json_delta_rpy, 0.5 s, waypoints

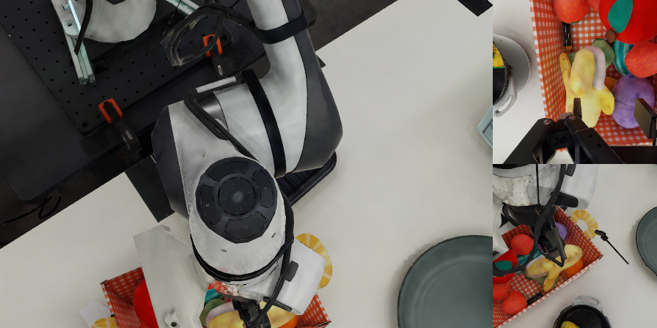R 535 -133 163, -1 1 -100, -95 30 1, 57. Camera 714 -257 1049, -33 24 -91, 60 80 0

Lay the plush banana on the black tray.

{"arm": {"position": {"x": 16.5, "y": 17.6, "z": -0.5}, "rotation": {"roll": -0.2, "pitch": -0.8, "yaw": 3.0}, "grip": 0.98}}
